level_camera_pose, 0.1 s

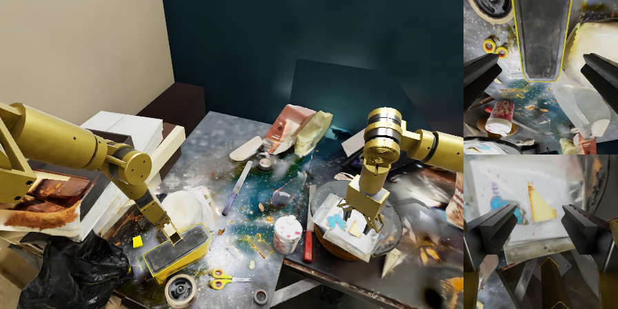R 382 703 476, 23 95 20, 67 -1 -74, 53. L -166 712 449, 21 97 15, -58 0 81, 89. Camera 879, 0 66 75, 100 0 0
R596676369523595520567499426053 L459678362521597515442500581089

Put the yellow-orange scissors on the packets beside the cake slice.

R590668369523595521568499427082 L459678362521597515442500581091
